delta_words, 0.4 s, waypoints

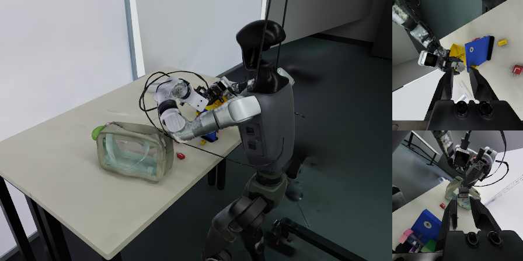R 35 589 1191, -46 -3 -89, -67 -64 37, 21. L 22 571 1155, 53 60 60, -54 78 -30, 25. Camera 760, 0 52 86, 100 0 0

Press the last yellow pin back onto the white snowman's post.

R right 46 down 18 away 28 cw 11 tipright 21 close 13 L down 22 near 10 tipnear 9 ccw 19 tipright 15 open 3
